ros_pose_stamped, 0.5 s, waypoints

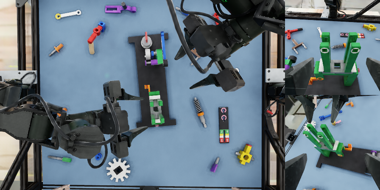R 53 -91 254, -50 62 -61, 87 39 -31, 80. L -58 21 204, 10 -86 -50, -99 -11 0, 74. Camera 4 2 697, -2 3 -100, 0 -100 -3
right_pose: {position: {x: 0.0531, y: -0.0915, z: 0.2543}, orientation: {x: -0.544, y: -0.713, z: -0.107, w: 0.430}}
right_gripper: {position: 0.0802}
left_pose: {position: {x: -0.0577, y: 0.0211, z: 0.2042}, orientation: {x: 0.645, y: -0.580, z: 0.371, w: 0.331}}
left_gripper: {position: 0.0742}

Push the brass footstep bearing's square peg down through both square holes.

right_pose: {position: {x: 0.0532, y: -0.0915, z: 0.2545}, orientation: {x: -0.544, y: -0.712, z: -0.107, w: 0.430}}
left_pose: {position: {x: -0.0590, y: 0.0309, z: 0.2148}, orientation: {x: 0.641, y: -0.588, z: 0.369, w: 0.328}}
left_gripper: {position: 0.0752}
